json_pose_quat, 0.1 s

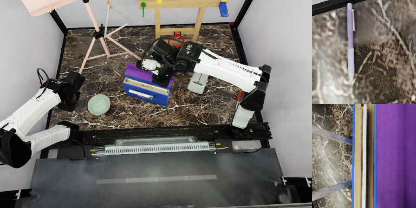R 197 -8 225, 19 42 -89, 93 -36 3, 14. L 162 422 89, 20 40 -89, 95 -30 8, 30. Camera -189 -3 878, 38 -1 -92, -4 -100 -1
{"right": {"position": [0.197, -0.008, 0.225], "rotation": [0.122, -0.800, -0.552, -0.202], "gripper": 0.014}, "left": {"position": [0.162, 0.422, 0.089], "rotation": [0.105, -0.778, -0.584, -0.206], "gripper": 0.030}}

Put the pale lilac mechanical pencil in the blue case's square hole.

{"left": {"position": [0.151, 0.435, 0.087], "rotation": [0.149, -0.772, -0.579, -0.214]}}
